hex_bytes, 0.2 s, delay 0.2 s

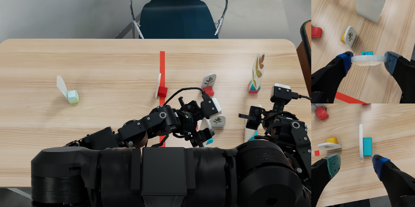R 305 752 348, 9 82 56, 98 4 -21, 45. L 150 775 332, 67 70 24, 33 1 -94, 47. Camera 940, 0 89 46, 100 0 0

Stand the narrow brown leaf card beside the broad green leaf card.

8A655F8DC86379E75D80A67464162E9997F7691F96
